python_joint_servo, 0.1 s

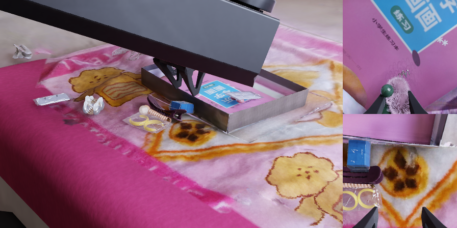R joints -67 20 88 -97 -77 -70 68, 457 -57 110, 20 3 -98, 14 -99 -1, 44. L joints 66 -24 -85 59 74 1 -63, 578 147 51, 17 -13 -98, -57 -82 1, 22. Camera -71 -758 491, 51 73 -45, 82 -58 0
right.servo_j([-1.162, 0.351, 1.538, -1.700, -1.343, -1.213, 1.187])
right.gripper.move(0.044)
left.servo_j([1.147, -0.424, -1.476, 1.032, 1.291, 0.017, -1.091])
left.gripper.move(0.022)

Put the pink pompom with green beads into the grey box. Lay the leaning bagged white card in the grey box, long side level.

right.gripper.move(0.043)
left.servo_j([1.135, -0.424, -1.482, 1.022, 1.281, 0.013, -1.079])
left.gripper.move(0.051)
